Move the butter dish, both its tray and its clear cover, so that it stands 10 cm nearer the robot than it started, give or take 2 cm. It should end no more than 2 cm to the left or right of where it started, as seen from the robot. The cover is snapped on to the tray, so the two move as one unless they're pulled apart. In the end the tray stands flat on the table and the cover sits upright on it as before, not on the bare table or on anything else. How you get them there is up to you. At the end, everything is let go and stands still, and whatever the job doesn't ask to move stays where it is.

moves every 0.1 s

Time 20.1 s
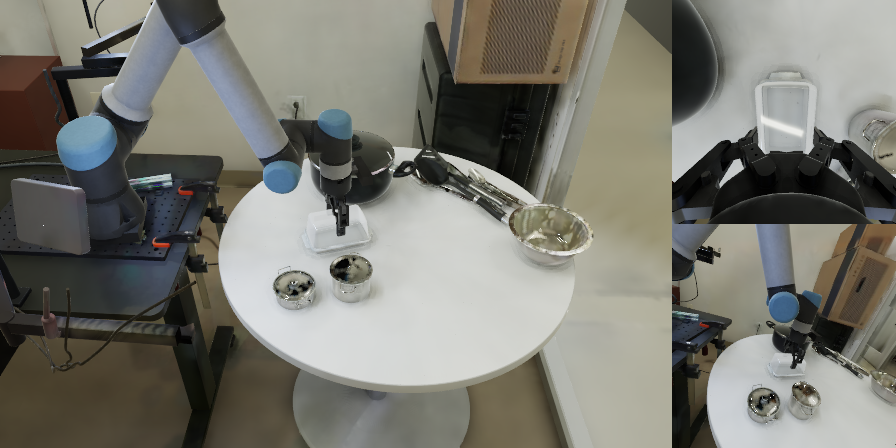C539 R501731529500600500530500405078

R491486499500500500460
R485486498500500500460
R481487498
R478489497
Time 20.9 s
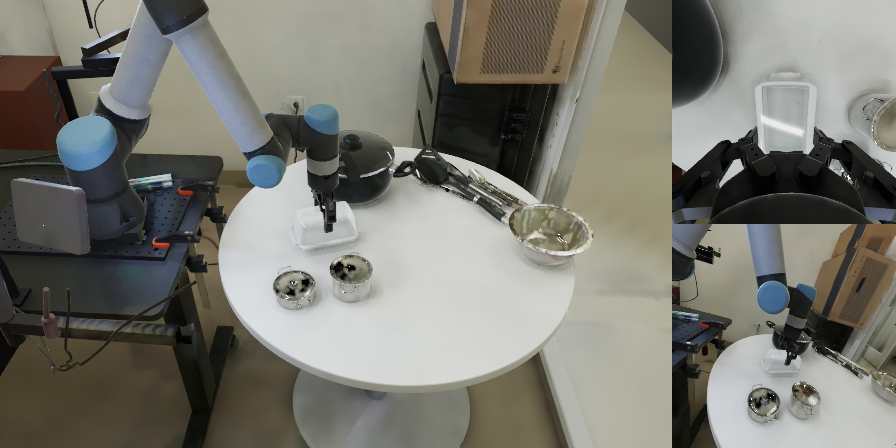C539 R494727528499600500530500404078

R478497497
R478498497
R478498497
R480499497
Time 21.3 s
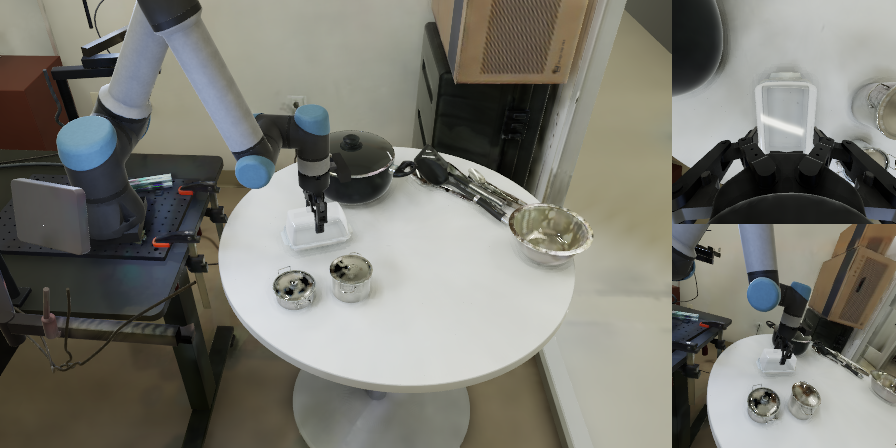C539 R488727527499600500530500404078

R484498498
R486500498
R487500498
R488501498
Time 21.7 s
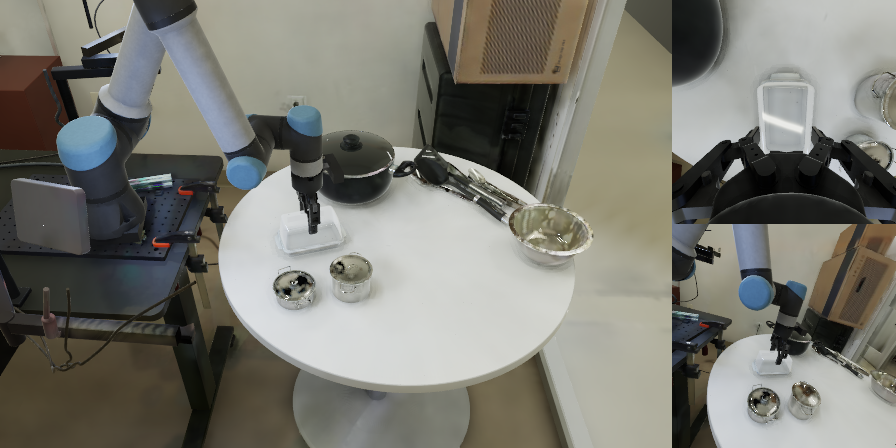C539 R484727527499600500530500404076

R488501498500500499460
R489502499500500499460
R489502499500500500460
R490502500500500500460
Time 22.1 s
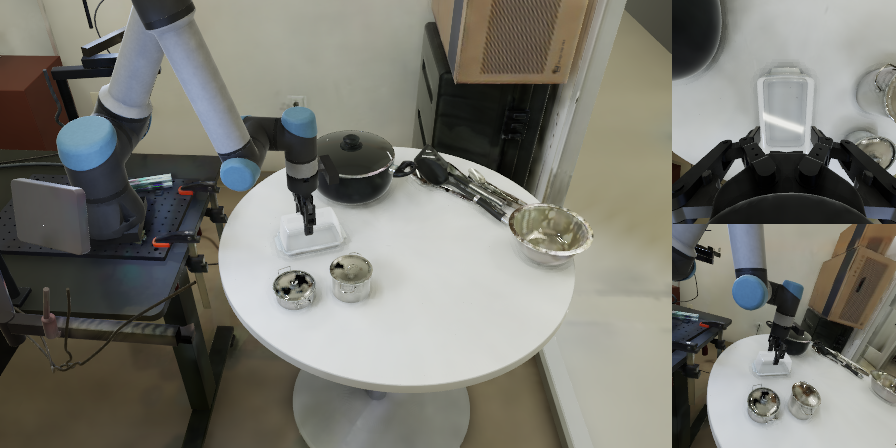C539 R482728526500600500529500404076

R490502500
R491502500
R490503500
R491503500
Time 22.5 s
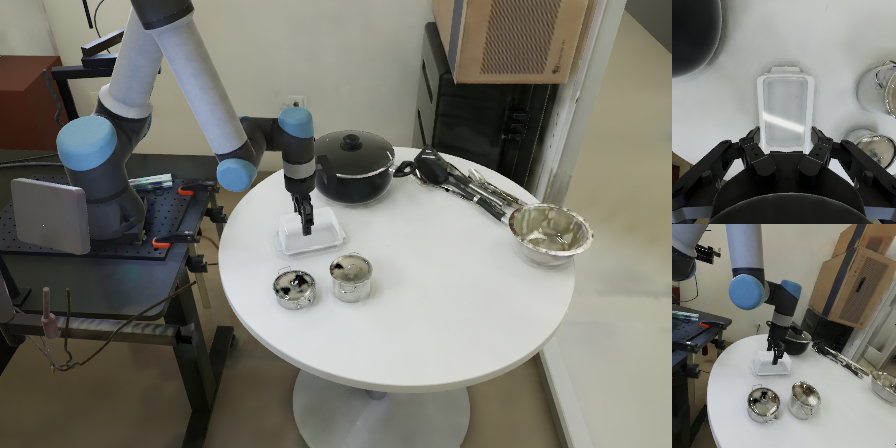C539 R481728526501600500529499404076

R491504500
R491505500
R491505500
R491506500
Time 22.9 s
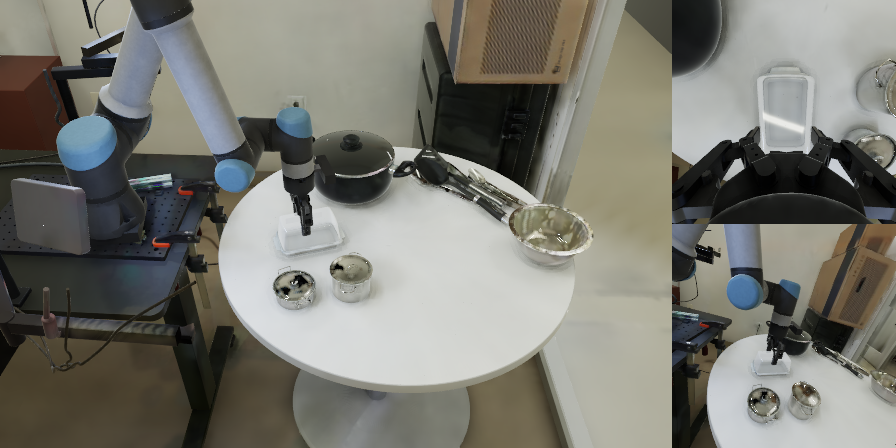C539 R480728526502600500529499404076

R491507500
R490508500
R490508500
R489509500
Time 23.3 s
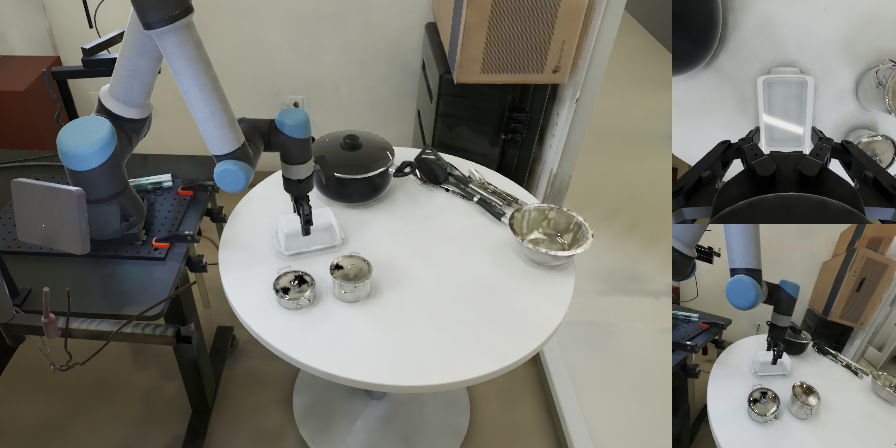C539 R480728526502600500529499404077

R500500500500500500490
hold
R500495501
R498491501
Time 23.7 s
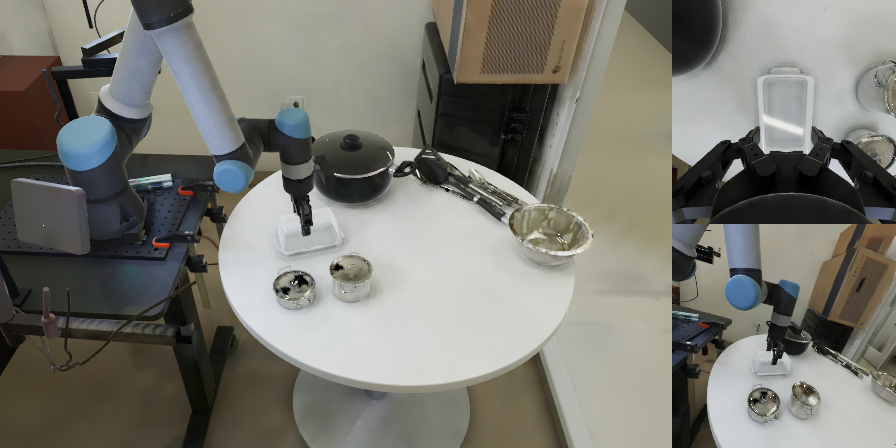C539 R480728526502600500529499404077

R498490501
R498491501
R499493501
R499496501
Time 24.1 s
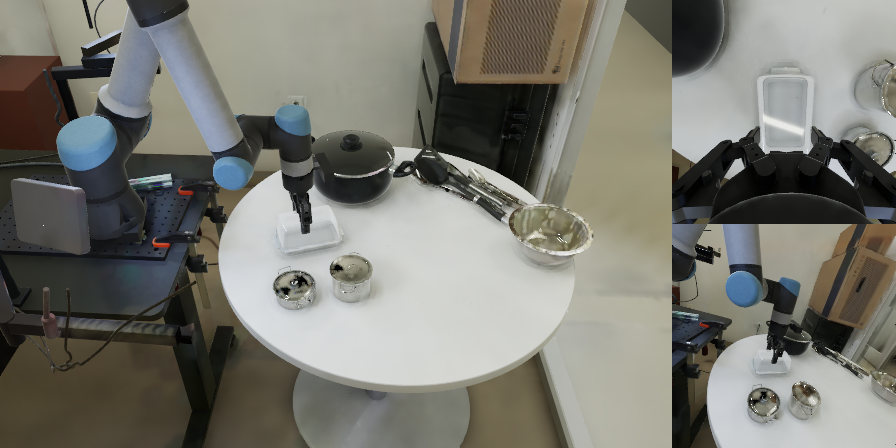C539 R480726526502600500529499404076

R499497501
R499498501
R500498501
R499498501
R498499501
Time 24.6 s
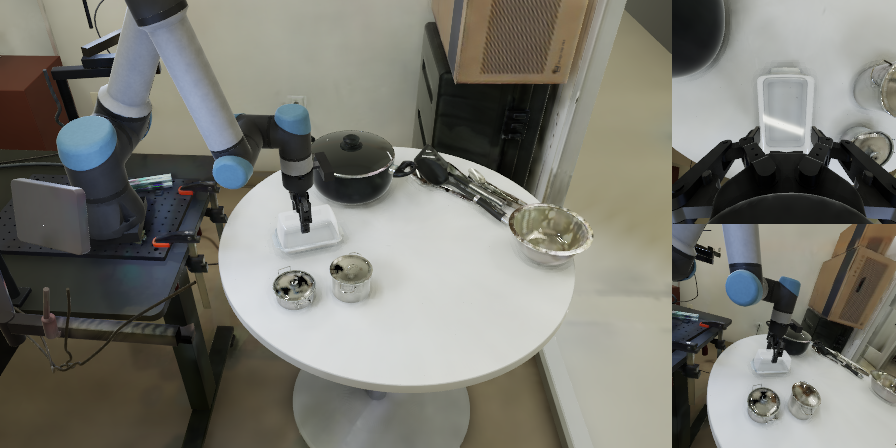C539 R480726526502600500529499404076

R497499501
R496500500
R496500500
R496500500
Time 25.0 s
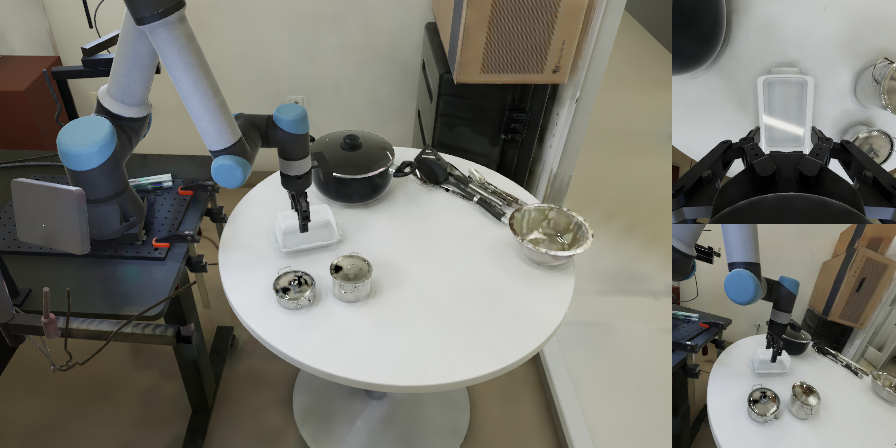C539 R479726526502600500529499404076

R497500499
R497500499
R497500499
R498500499
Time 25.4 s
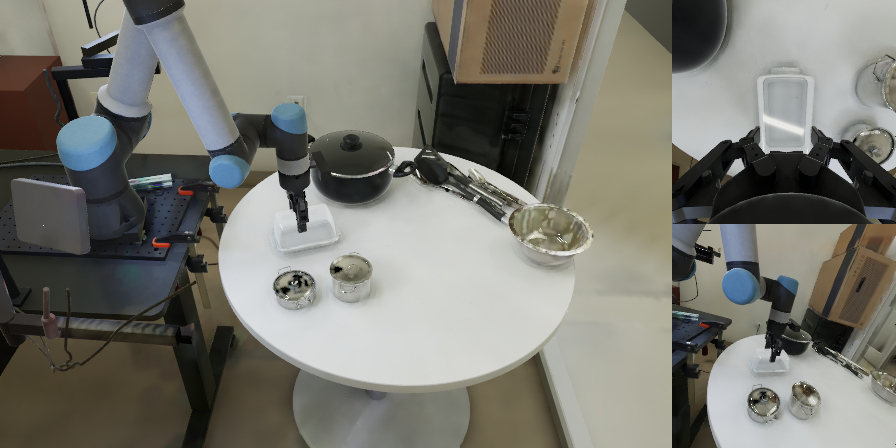C539 R478726526502600500529499404076

R498500499
R498501499
R497501498
R497501498
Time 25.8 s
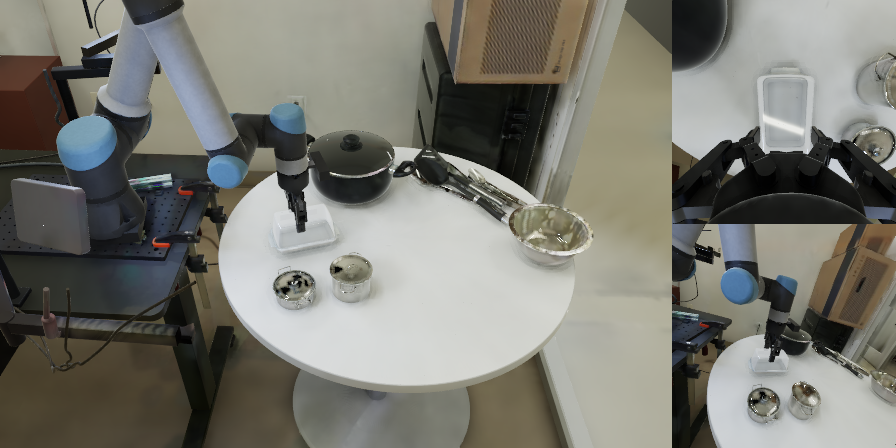C539 R477726526502600500529499404076

R497501498
R497501498
R497500498
R497500498
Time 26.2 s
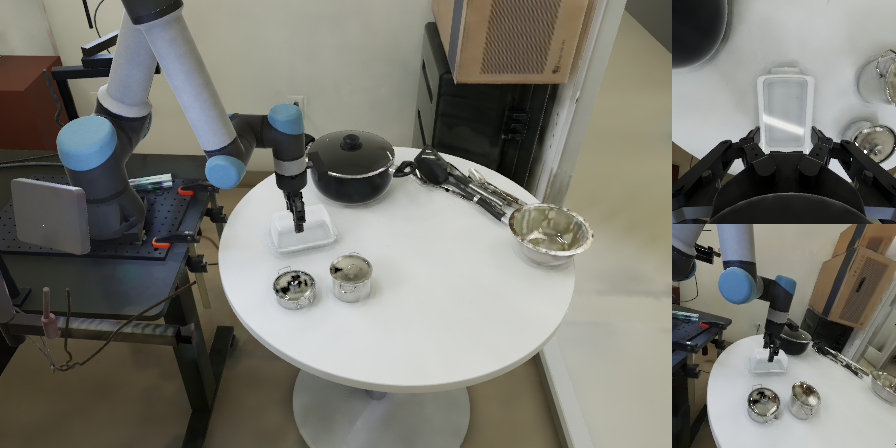C539 R476726526502600500529499404076

R497500498
R498500498
R498501498
R498501498
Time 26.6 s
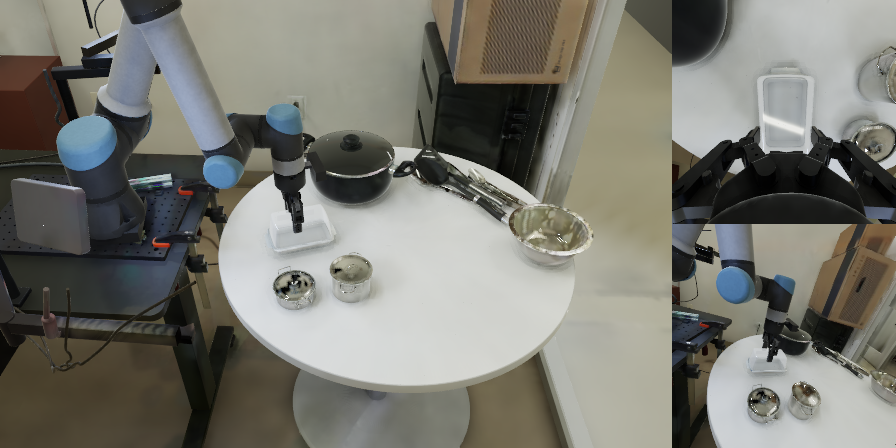C539 R475726526502600500529499404076

R498502498
R498502498
R498502498
R498502498
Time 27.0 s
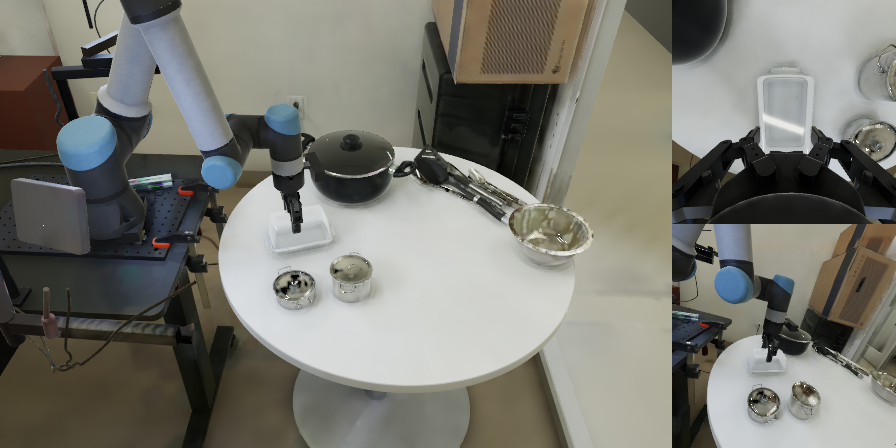C539 R474726526502600500529499404076

R498502499
R498503499
R499504499
R499505499
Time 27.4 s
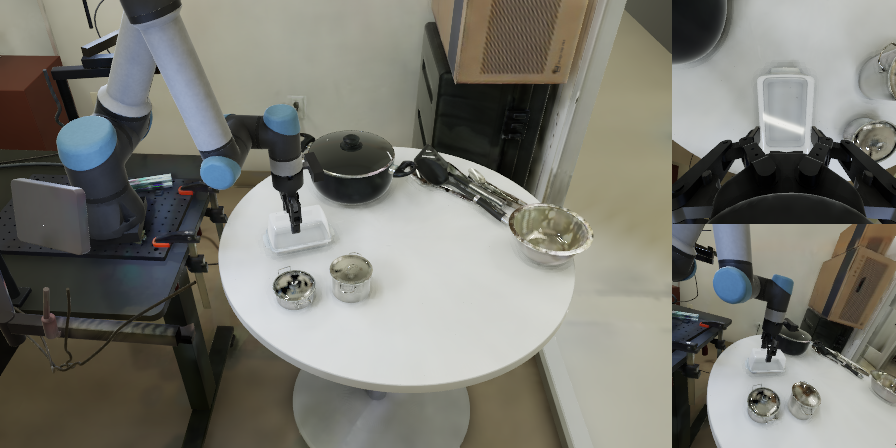C539 R474726526502600500529499404076

R499505499
R499505499
R499505499
R499506499
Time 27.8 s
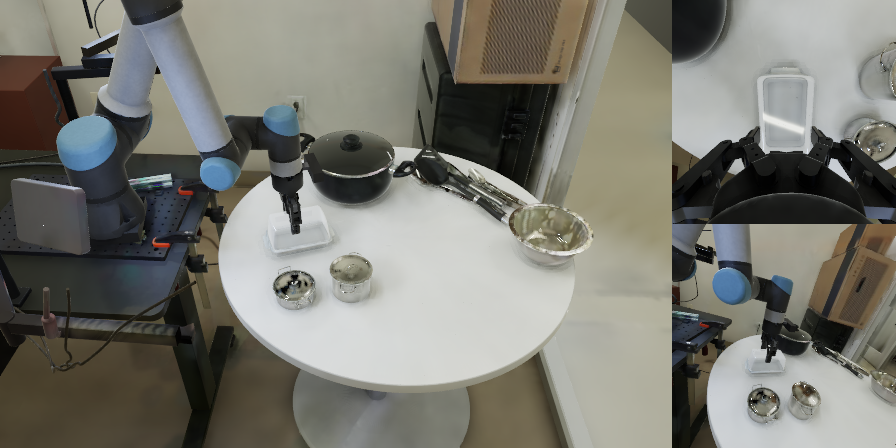C539 R474727526502600500529499404076

R500505499
R500504499
R500504498
R500503498
R500503499
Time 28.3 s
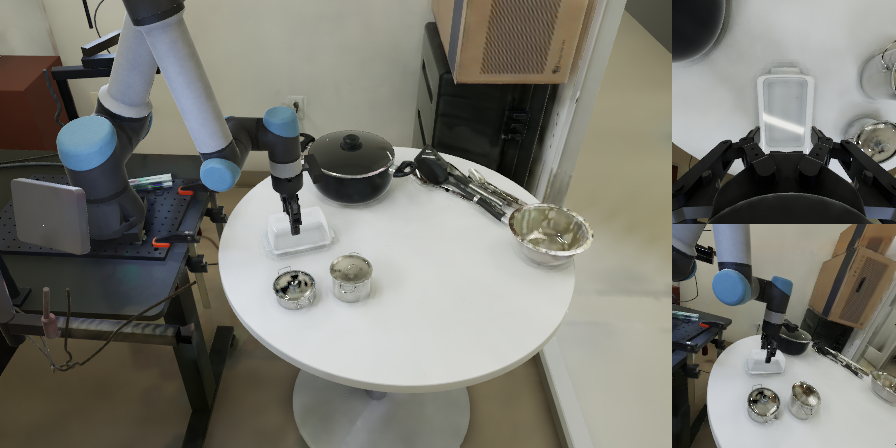C539 R474727526502600500529499404076

R500502499
hold
hold
hold
hold
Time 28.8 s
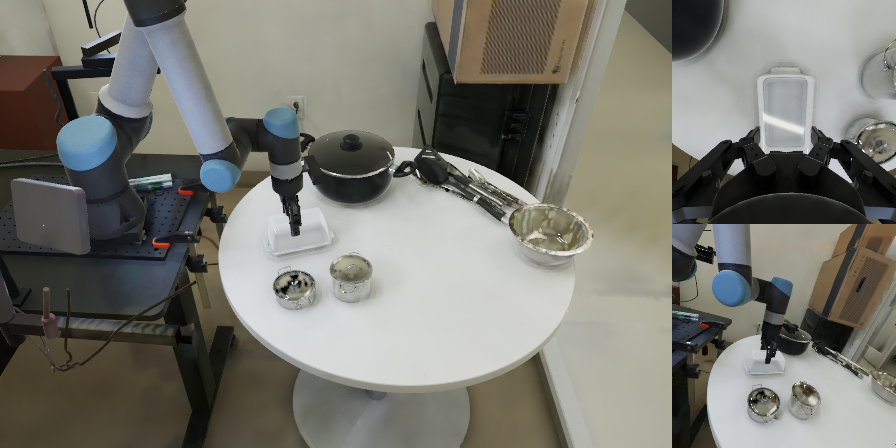C539 R474728525502600500529499404076

R500500500500500500514
R500500500500500500509
R500500500500500500509
R500500500500500500509
